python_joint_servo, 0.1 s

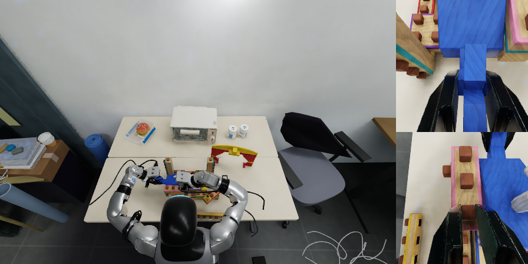R joints -84 -49 47 -16 64 59 34, 254 34 143, 1 71 -70, 100 -2 0, 13. L joints -71 71 -53 20 -39 9 -78, 304 139 106, -1 -71 -71, -100 2 -1, 20. Camera -111 -44 1030, 63 -2 -78, -2 -100 1
right.servo_j([-1.460, -0.847, 0.813, -0.277, 1.121, 1.026, 0.587])
right.gripper.move(0.013)
left.servo_j([-1.246, 1.245, -0.932, 0.346, -0.680, 0.162, -1.368])
left.gripper.move(0.020)

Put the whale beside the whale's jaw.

right.servo_j([-1.439, -0.849, 0.847, -0.275, 1.115, 1.061, 0.567])
right.gripper.move(0.000)
left.servo_j([-1.242, 1.246, -0.934, 0.344, -0.684, 0.161, -1.379])
left.gripper.move(0.005)
